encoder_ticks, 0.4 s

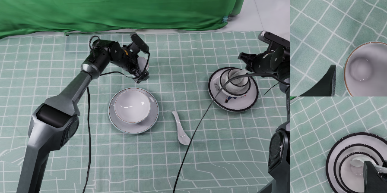R joints -15 106 -83 4 41 8, 449 -385 150, 46 -2 -89, -39 -90 -18, 16. L joints -28 139 -125 -16 54 37, 501 -10 65, 27 -42 -87, -83 -55 1, 93. Camera -12 -10 885, 43 -3 -90, -1 -100 2
1872,3250,1104,2092,2511,2144,16,1734,3629,624,1864,2667,2466,93

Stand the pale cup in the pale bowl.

1871,3249,1115,2104,2512,2146,36,1731,3628,622,1863,2658,2463,59
